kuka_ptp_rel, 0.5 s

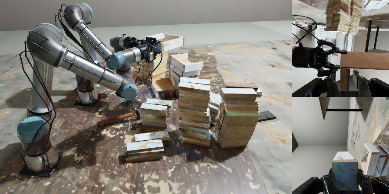R joints 112 -73 107 -214 -59 -90, 527 199 457, 60 80 0, -1 0 -100, 55. L joints 83 -96 140 -237 -118 -9, 446 255 459, 80 -58 18, 60 80 -6, 43. Camera 613 -978 819, -12 85 -51, 99 14 0

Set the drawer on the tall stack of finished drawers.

R: PTP_REL {A1 0.00, A2 0.00, A3 0.05, A4 0.00, A5 0.00, A6 0.00}
R: GRIP(14.0)
L: PTP_REL {A1 -2.73, A2 -12.14, A3 -9.15, A4 44.27, A5 3.92, A6 10.98}
L: GRIP(43.7)
